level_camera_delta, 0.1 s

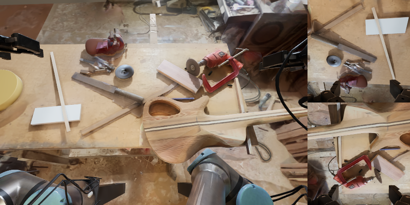R 364 355 295, -1 89 45, -100 -2 1, 88. L -356 335 314, 1 88 47, -100 5 -6, 88. Camera 757, 1 90 45, 100 -1 0

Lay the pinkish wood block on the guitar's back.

L564510586488483489500
